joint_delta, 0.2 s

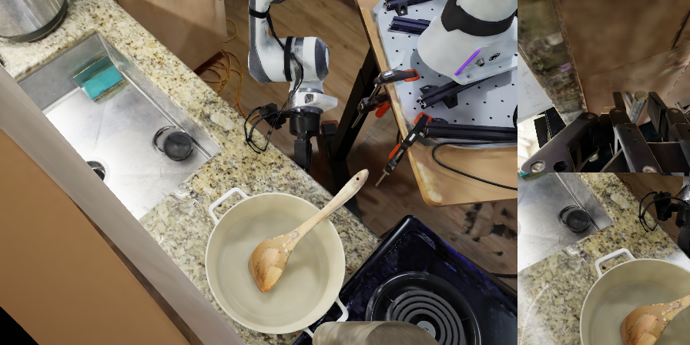R joints -28 71 15 -123 85 121 94, 361 194 89, 22 94 -26, -30 -19 -94, 25. Camera 514 489 911, -6 -37 -93, -99 15 0

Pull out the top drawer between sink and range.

R508514504511503506485499
